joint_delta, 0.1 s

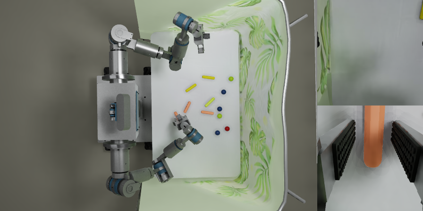R joints 139 -93 -126 -79 37 116 -70, 343 -63 22, -5 13 -99, 90 44 1, 35. L joints 13 106 61 102 61 -141 -124, 458 385 333, 28 2 -96, 2 -100 -2, 92. Camera 163 26 1991, 2 0 -100, 100 -2 2

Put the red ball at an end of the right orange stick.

R507497506495502514504501
